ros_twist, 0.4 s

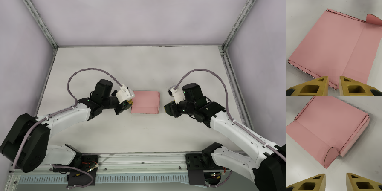R 237 -129 122, 43 53 -73, 58 -78 -23, 19. L 273 56 104, 34 -71 -61, -92 -40 -5, 10. Camera -112 -5 852, 49 -1 -87, -2 -100 0

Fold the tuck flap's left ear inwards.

right_twist: {linear: {x: -0.021, y: 0.007, z: 0.008}, angular: {x: -0.69, y: -0.32, z: 0.28}}
right_gripper: {position: 0.028}
left_twist: {linear: {x: 0.064, y: -0.001, z: 0.001}, angular: {x: 0.09, y: 0.07, z: -0.63}}
left_gripper: {position: 0.000}
